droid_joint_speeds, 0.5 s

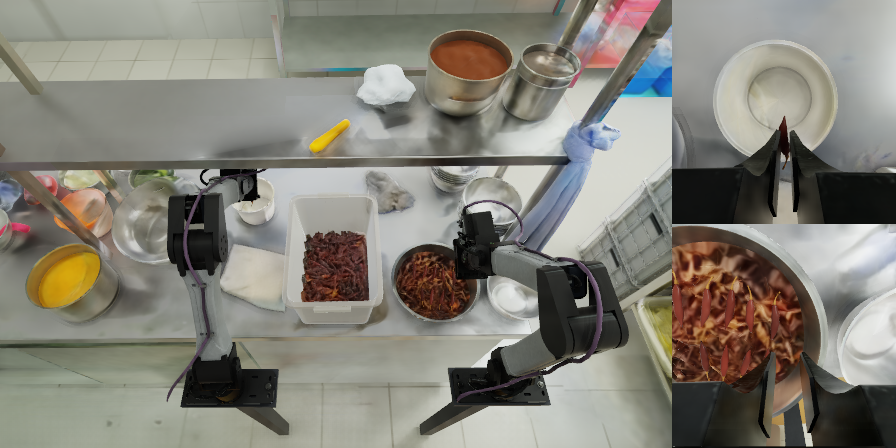R joints 8 87 37 -14 7 6, 282 -278 129, 44 -6 -90, -1 -100 6, 23. L joints 2 129 88 -6 2 2, 548 314 137, 68 -1 -74, -1 -100 0, 8. Camera -171 48 1087, 54 1 -84, 0 -100 -2

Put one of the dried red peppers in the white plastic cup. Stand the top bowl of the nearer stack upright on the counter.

[0.02, 0.06, 0.03, 0.05, 0.01, 0.14, 0.73, 0.00, 0.00, 0.00, 0.00, 0.00, 0.00, 0.92]
